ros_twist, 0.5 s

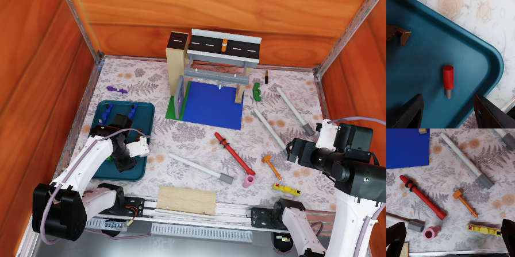R 163 -299 292, 57 10 -81, -9 -98 -18, 91. L 155 281 68, 2 -3 -100, -86 -51 0, 49. Camera -135 19 940, 47 2 -88, 8 -100 2

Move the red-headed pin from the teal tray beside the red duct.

right_twist: {linear: {x: 0.000, y: 0.000, z: 0.000}, angular: {x: 0.00, y: 0.00, z: 0.00}}
right_gripper: {position: 0.091}
left_twist: {linear: {x: -0.004, y: -0.004, z: -0.021}, angular: {x: -0.07, y: -0.03, z: -0.01}}
left_gripper: {position: 0.049}
